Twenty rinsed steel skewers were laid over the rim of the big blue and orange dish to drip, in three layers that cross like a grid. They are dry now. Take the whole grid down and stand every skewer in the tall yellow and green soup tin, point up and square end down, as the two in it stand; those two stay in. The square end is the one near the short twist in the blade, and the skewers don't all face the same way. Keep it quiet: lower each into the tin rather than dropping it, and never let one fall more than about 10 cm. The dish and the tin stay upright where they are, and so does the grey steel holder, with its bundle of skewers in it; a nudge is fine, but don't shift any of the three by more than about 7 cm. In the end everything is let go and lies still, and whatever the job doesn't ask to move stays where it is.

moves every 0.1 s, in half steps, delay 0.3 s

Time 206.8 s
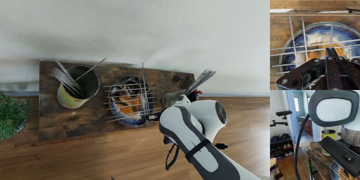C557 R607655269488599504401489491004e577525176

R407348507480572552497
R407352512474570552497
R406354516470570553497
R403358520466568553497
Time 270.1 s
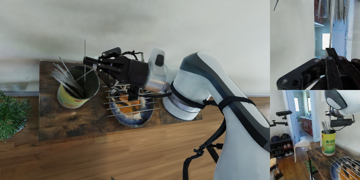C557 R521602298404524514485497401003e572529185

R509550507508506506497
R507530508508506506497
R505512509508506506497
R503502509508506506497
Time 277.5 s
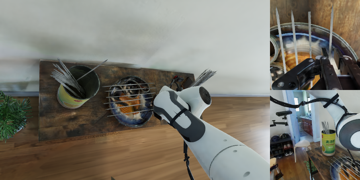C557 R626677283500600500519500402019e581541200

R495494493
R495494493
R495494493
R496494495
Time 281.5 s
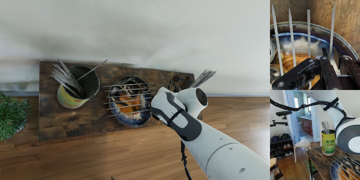C557 R625680283500600501520501402019e581542201

R499498498498498501482
R499498498498498501482
R500498500498498501484
R500500500500500500494
hold
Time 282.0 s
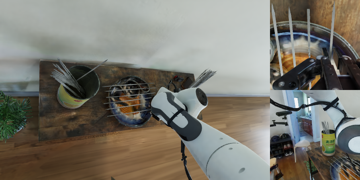C557 R625680282500600500520500402012e581542201

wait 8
R502488499
R501476497
R502442493
R500408489501504502497
R500360481497520510497
R499324473495538515497
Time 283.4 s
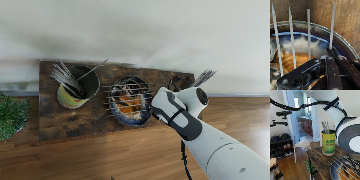C557 R625680282499600500521500402003e581542201

R499310466491560522497
R494312466488574527497
R490324465484584531497
R487334471480586533497
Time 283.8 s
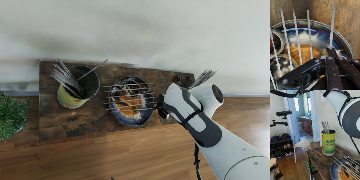C557 R625663282494600500511500401003e581536194

R484342474475588532497
R481346477471586532497
R476346479466586531497
R472346482462586530497
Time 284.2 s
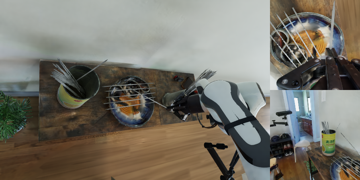C557 R624637278478597498473492404003e582529184

R465348485458584530497
R459350485455582529497
R445354490451580528497
R435360491447578529497
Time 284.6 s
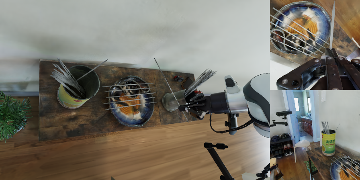C557 R621617275462593497443474422003e583528180

R420368495442576529497
R410378498438574528497
R397392503433570528497
R388402506431568527497
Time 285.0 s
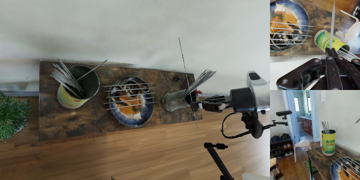C557 R612593274444583495424446462003e584528180

R374418511426564526497
R366428511424562525497
R358438512422558525497
R356446513418556527497
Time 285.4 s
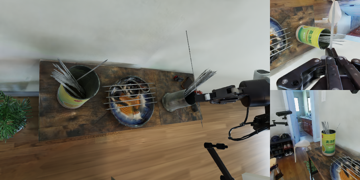C557 R599578275431572495428431501003e584528180

R351456510416552527497
R350464508413550529497
R349472511412546527497
R348478515409544526497
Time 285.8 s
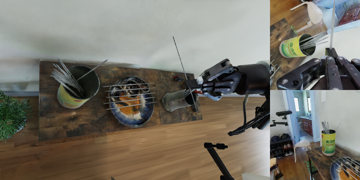C557 R576566281418557493447431549003e581527180

R349484517407540525497
R350486519405538525497
R345490523409534524497
R341492524410530521497
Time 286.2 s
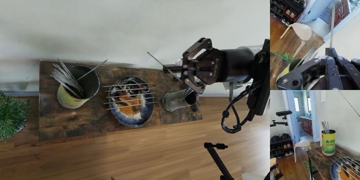C557 R553561285409541490469452582003e577527180

R353496522429522516497
R369498519445514511497
R407502512463510504497
R438502509473508501497
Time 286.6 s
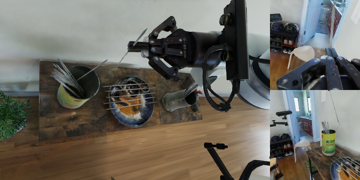C557 R530559290404524490486486598003e573527181

R468504505481506500497
R486506503485506499497
R496508501487504498497
R496508499489504498497
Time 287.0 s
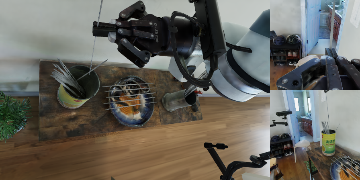C557 R515558292402519489489499599003e570527182

R496508499489504500497
R496508499489504500497
R496508499491504499497
R497506497493502498497
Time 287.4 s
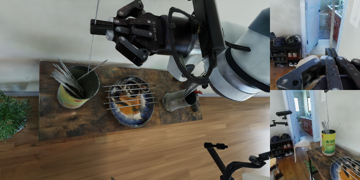C557 R514557293402519490490501599003e570527182

R497502497
hold
hold
R503498497
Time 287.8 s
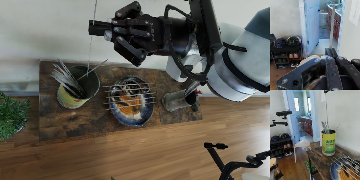C557 R514559293402519490491505599003e570527182

R503498497
R501498497
R501498496
hold
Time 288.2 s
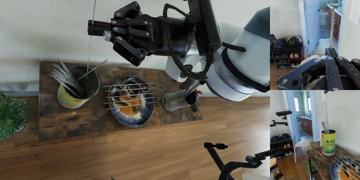C557 R514559293402519490491506599003e570527182

hold
hold
hold
hold
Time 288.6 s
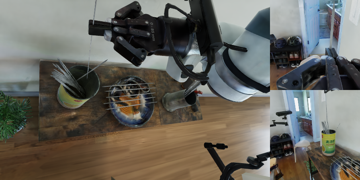C557 R514558293402519490491506599003e570527181

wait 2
R503512501
R503524501
R506558500
R511586500
R515622499
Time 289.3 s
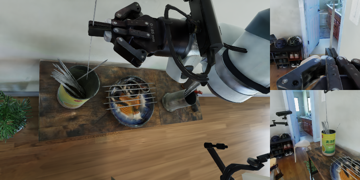C557 R514559292402519490491506599003e570527181

R517648500
R520660502
R520664502
R520660503504496501497
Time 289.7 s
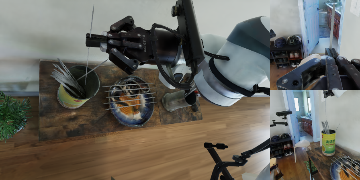C557 R515567292402518491493508599004e570527182

R522656503506496500497
R522642503506496500497
R520630503506496500497
R518606504506496500497
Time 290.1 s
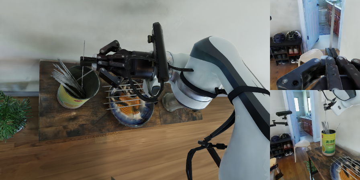C557 R517593291402518492493508599004e570531188

R517588505506496500497
R513562506504496501497
R511544507504496501497
R508526506506496500497
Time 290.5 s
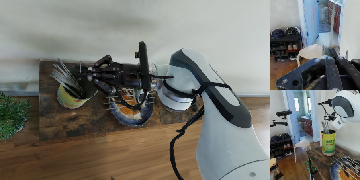C557 R519611291402518492493508599004e570535195

R506514506506496500497
R506508506506496500497
R506508506506496500497
R506508506506496500497
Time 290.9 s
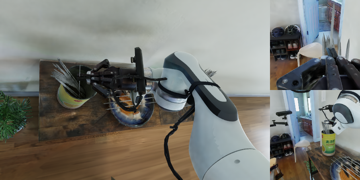C557 R520617290402518492493508599004e571537198

R506508506504496501497
R505506507
R503506508
R500504506
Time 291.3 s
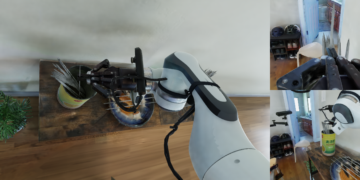C557 R520618290402519492493507600004e571538198

R499502504
hold
R499496498
R501494496
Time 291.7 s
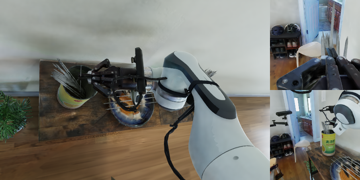C557 R521619291402519491492506600004e571538199

R501494496
R501496496
R501498497
hold
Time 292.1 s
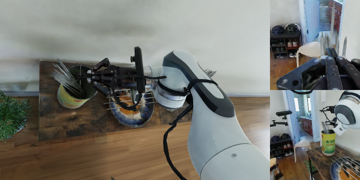C557 R520619292402519491491506599004e571539200

hold
R499498498500500500516
R499498498500500500516
R499500498500500500515
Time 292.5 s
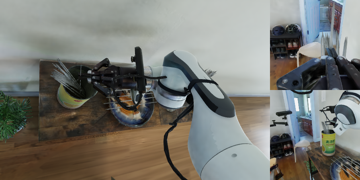C557 R521619292402518490491506599004e571539200

R499500498499500498505
hold
hold
hold
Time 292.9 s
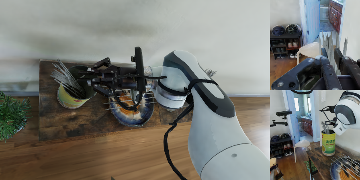C557 R521618291402518490491506599020e571539200

hold
hold
hold
hold
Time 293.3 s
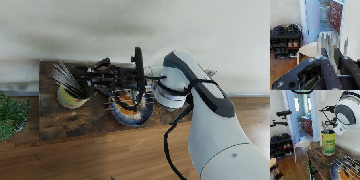C557 R521619291402518490491506599019e571539200

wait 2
R510498492
R522498484
R554496462500502494500
R585492440503502490500
R614494421507502472500
R631494409514500455500
R637502409518498443500
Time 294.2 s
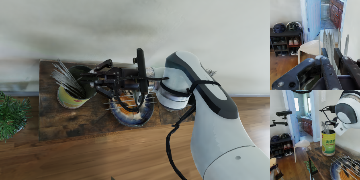C557 R524619290403522489490506599019e572537198

R632510413520498436500
R628528423521496433500
R624548431519496434500
R617572446519494434500
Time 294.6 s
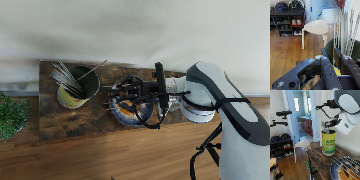C557 R545620279411544489490505599019e574530187

R610592457516492433500
R594614477514492431500
R578628493514490431500
R550640514512490432500
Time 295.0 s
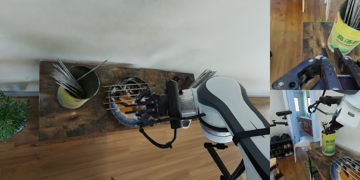C557 R567627270433574493489500599019e574524174

R530648530509490431500
R505650545508490433500
R490654556505492437500
R480640558504494456500
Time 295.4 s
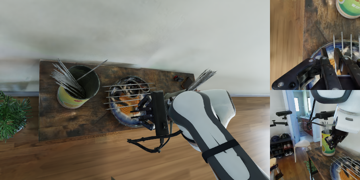C557 R580642269461592496484497599019e573523171

R478626557501496472500
R489594546499498485500
R499568540499500492500
R502544531
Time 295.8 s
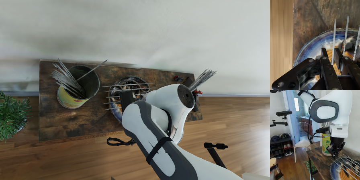C557 R579662275493600500479499598019e568527181

R502534523
R499526515
R498524511
R497522510
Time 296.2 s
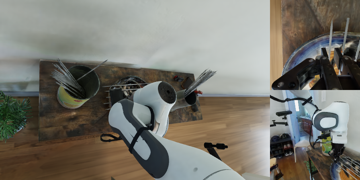C557 R577673280499600500478500597019e565532191

R496520508
R496518508
R498516507
R498516507
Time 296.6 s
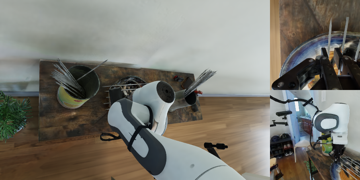C557 R578674281499600500478500597019e565533192

R498516507
R498516507
R498512507
R499508504
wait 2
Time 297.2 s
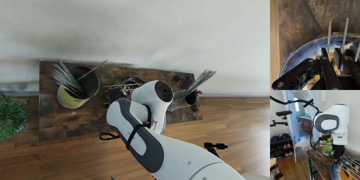C557 R577676281500600500478500597019e564534193

R500496500
R499496498
R497496497
R497496497
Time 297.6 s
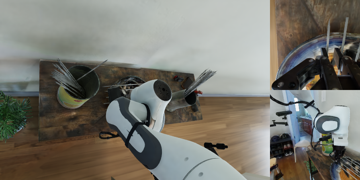C557 R577677282500600499478501598019e564535194

R497496497
R499496496
R499496496
R499496496
R499496496
R499496496
R499496496
R499498496
R501498496
R500500494
R500500494
R501500496
R499506496
R497512499
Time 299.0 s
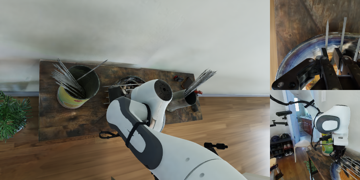C557 R577676282499600500478500598019e564534194

R497518499
R498522501
R501522502
R502522506
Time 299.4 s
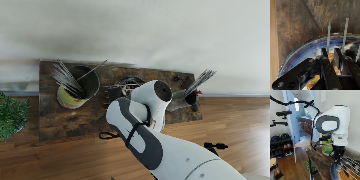C557 R577677281499600499479500598019e564534194

R503520508
R503518509
R504518511
R504516511
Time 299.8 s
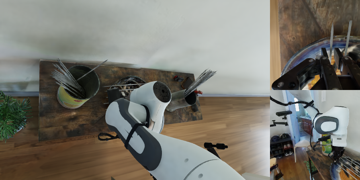C557 R577678280499600499479501598019e564534194

R505516513
R504516511
R503512509
R503506508
R503500508
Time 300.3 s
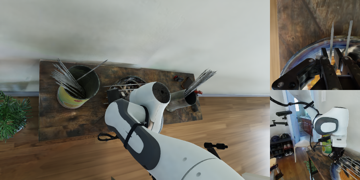C557 R577679280499600499478500598019e564535195

R501496508
R499496504
hold
hold
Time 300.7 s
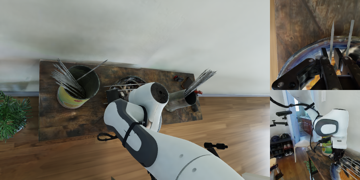C557 R577680281499600500478500598019e564536196

hold
hold
hold
hold
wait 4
